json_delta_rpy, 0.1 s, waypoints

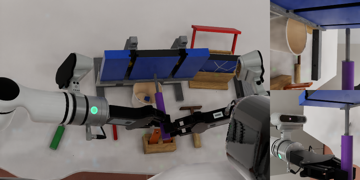R 200 -20 166, -13 92 -38, 2 -38 -93, 34. L 222 -2 163, 1 -93 -38, 2 -38 93, 17. Camera -2 201 860, 38 -20 -90, -8 -98 18

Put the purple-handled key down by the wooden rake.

{"right": {"position": {"x": -2.2, "y": 10.7, "z": -3.5}, "rotation": {"roll": 0.1, "pitch": 0.2, "yaw": -0.1}}, "left": {"position": {"x": -0.4, "y": 0.2, "z": -0.2}, "rotation": {"roll": 0.0, "pitch": 0.0, "yaw": -0.1}, "grip": 0.00}}
